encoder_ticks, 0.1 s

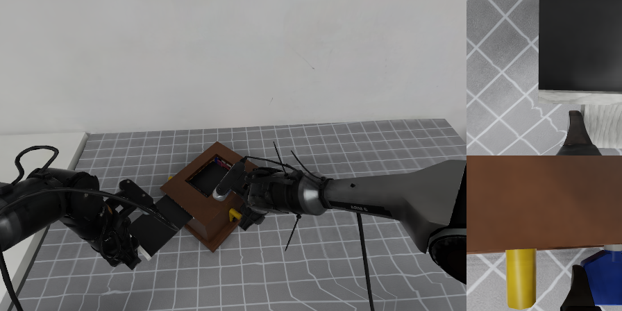R joints 51 117 -74 -35 38 25, 334 -6 54, 42 0 -91, 71 -63 33, 39. L joints -11 81 -39 0 52 29, 206 264 101, 1 -1 -100, -67 -74 0, 34. Camera 11 38 597, 66 2 -75, 0 -100 -3
2634,3384,1206,1655,2481,2335,39,1927,2966,1609,2052,2645,2374,34

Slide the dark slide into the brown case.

2634,3384,1206,1655,2481,2334,0,1917,2971,1602,2047,2640,2364,0
